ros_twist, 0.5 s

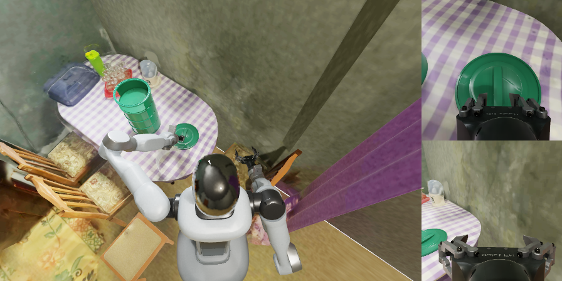R 415 -216 226, 95 16 -27, 16 -99 -3, 102. L 597 192 83, 55 -17 -82, -30 -95 0, 43. Camera -190 29 1470, 47 -3 -88, -5 -100 1

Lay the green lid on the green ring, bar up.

right_twist: {linear: {x: 0.000, y: 0.000, z: 0.000}, angular: {x: 0.00, y: 0.00, z: 0.00}}
right_gripper: {position: 0.102}
left_twist: {linear: {x: -0.002, y: -0.013, z: -0.021}, angular: {x: 0.00, y: 0.01, z: -0.02}}
left_gripper: {position: 0.044}
